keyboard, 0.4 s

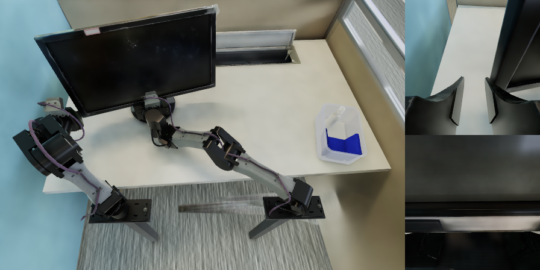R -222 838 658, -30 1 95, 95 1 30, 86. L -495 756 541, -10 12 99, 99 -3 11, 35. Camera 870, 1 86 51, 100 -2 0

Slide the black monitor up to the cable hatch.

R> d1 x75 L> a1 x1
